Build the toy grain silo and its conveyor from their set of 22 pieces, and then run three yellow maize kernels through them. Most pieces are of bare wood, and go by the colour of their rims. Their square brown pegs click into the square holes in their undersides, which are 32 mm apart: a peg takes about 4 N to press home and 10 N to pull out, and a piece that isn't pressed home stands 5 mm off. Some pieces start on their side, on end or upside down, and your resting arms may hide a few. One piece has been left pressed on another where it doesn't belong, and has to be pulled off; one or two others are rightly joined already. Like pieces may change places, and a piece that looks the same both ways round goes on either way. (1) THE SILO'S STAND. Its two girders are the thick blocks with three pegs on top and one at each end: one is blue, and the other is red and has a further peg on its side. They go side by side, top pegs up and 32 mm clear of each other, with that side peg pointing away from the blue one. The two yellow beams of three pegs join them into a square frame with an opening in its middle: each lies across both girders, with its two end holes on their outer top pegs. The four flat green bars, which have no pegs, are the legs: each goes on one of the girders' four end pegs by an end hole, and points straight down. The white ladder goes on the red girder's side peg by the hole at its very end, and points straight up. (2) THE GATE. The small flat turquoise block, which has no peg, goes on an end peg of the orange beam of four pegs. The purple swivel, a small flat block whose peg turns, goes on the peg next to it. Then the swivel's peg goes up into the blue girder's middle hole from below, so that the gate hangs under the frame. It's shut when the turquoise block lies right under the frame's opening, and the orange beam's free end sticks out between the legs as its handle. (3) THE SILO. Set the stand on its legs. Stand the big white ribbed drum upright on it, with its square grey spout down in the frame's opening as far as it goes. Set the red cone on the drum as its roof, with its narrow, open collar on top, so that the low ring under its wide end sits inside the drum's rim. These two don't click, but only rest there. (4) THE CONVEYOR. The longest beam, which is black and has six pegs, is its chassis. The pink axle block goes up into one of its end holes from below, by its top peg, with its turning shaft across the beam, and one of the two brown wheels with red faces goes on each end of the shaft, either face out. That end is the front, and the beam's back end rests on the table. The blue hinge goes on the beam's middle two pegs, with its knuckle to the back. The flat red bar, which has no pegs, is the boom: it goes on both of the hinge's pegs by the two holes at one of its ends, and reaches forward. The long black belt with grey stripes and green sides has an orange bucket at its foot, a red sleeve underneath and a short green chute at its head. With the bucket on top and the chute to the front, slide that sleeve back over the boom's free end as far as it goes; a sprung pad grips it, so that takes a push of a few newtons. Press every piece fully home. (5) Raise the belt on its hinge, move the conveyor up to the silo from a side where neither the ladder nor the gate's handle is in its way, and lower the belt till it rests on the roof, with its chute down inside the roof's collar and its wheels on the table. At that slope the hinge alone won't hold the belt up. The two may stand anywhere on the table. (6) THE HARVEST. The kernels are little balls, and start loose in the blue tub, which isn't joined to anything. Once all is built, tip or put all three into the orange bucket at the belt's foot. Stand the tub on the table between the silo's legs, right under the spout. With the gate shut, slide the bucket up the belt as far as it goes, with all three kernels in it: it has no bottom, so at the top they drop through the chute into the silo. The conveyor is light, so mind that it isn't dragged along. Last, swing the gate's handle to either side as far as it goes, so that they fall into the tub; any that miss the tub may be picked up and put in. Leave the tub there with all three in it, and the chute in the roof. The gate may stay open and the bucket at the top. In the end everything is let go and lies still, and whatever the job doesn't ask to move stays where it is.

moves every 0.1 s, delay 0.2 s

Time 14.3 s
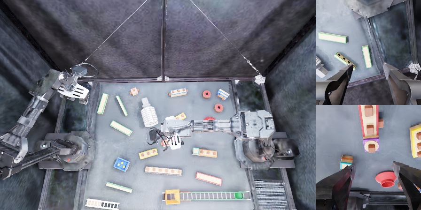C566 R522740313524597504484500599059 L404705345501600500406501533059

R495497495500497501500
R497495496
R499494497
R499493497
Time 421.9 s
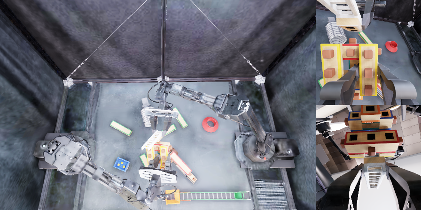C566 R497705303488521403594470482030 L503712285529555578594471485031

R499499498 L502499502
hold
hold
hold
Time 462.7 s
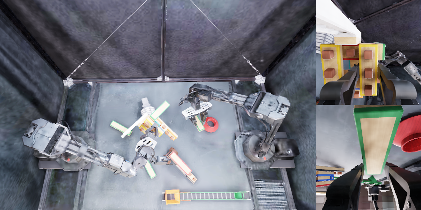C566 R552743326518586451592503539030 L492705316535534587543411517031

R510461489495515501490 L517497507501485493490
R505459491495515501490 L518496507501485492490
R499459493494516501490 L518496507501484492490
R495460494494516501490 L518495507501485492490
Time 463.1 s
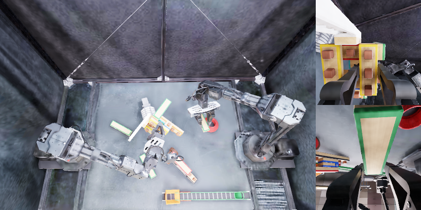C566 R556733323509583446596506526030 L497705317525530592535409521031

R492458497494516502490 L517495507501485492490
R490456498495515502490 L517494507501484491490
R490457498495515502490 L517494507501484491490
R483459501495514502490 L510494506500490494490
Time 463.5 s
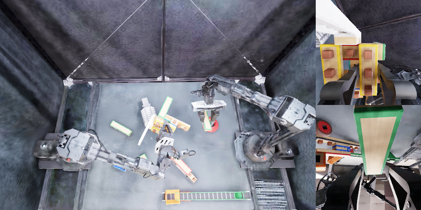C566 R555719320499579439599507507030 L504706318511527596525406524031

R476462505496513502490 L504493504499495496490
R472464507496512502490 L500491503499498497490
R478475506497509502490 L500491503499499497490
R474483508497507501490 L500491503500499497490
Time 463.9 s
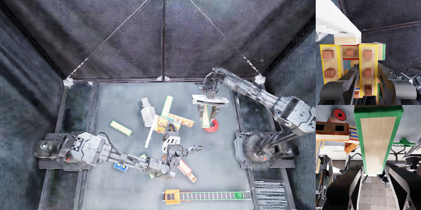C566 R549705320487576436599509490030 L508707319502526597518405525031

R468485512497506501490 L500492503499499497490
R461484513497506501490 L500493503
R470487508498504501490 L499493502
R471489508498503501490 L499494501
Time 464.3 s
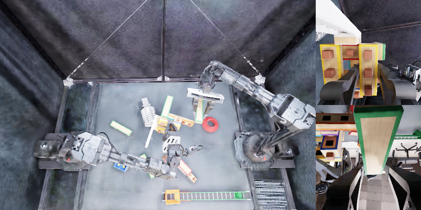C566 R540698323480574435598509480030 L508707320502526597517405525031

R470489508498503500490 L499495500
R470489508498503500490 L499496500
R473490507498503501490 L499496500
R478492506499502501490 L499497500
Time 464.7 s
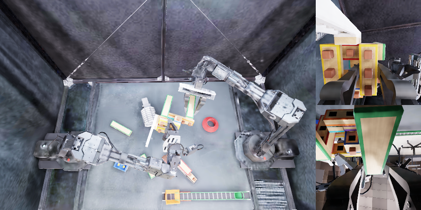C566 R531695326477572435597509476030 L508706320501526597517405525031

R485495503 L500498500
R490500500
R491504498499501501490
R492506498
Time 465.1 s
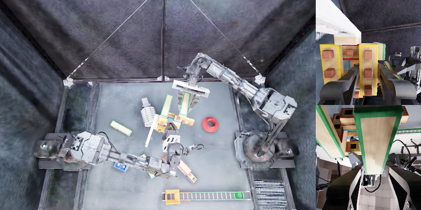C566 R525693327475572435596509474030 L508705320501526596516405526031

R493508497
R494509498
R493510498
R494509497
